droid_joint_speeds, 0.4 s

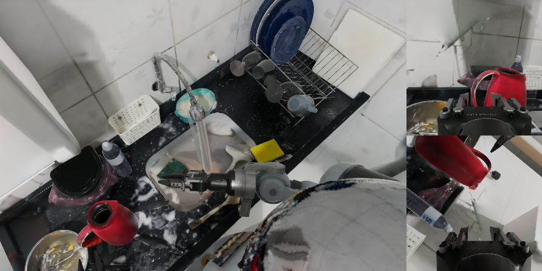R joints -104 60 17 134 -116 14 12, 333 -12 270, 69 72 -1, -44 43 79, 39. L joints 138 -47 -38 -126 -34 -28 -9, 322 266 182, 97 -22 -14, -21 -97 10, 43. Camera 85 62 985, 35 -30 -89, -66 -75 0

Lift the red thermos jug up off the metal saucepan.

[0.00, 0.00, 0.00, 0.00, 0.00, 0.00, 0.00, 0.62, 0.27, 0.40, -0.53, 0.30, -0.45, -0.27, 0.82, 0.53]
